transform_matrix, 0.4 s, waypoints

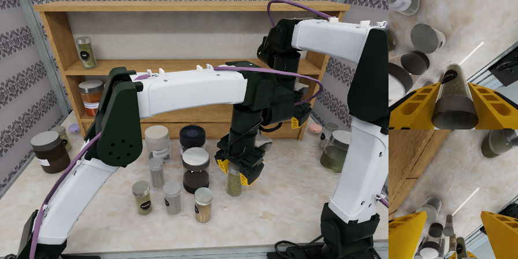R 319 -257 187, 8 -12 -99, -77 -64 2, 93. L 153 -106 132, 0 1 -100, -74 -67 -1, 43. Camera -229 12 530, 82 -3 -57, -4 -100 0
right matrix: 0.634 -0.770 0.076 0.319 -0.760 -0.638 -0.121 -0.257 0.141 0.019 -0.990 0.187; gripper: 0.093
left matrix: 0.670 -0.743 0.002 0.153 -0.743 -0.670 0.011 -0.106 -0.007 -0.009 -1.000 0.132; gripper: 0.043

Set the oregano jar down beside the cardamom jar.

left matrix: 0.671 -0.741 -0.003 0.153 -0.741 -0.671 0.016 -0.106 -0.014 -0.009 -1.000 0.138; gripper: 0.000
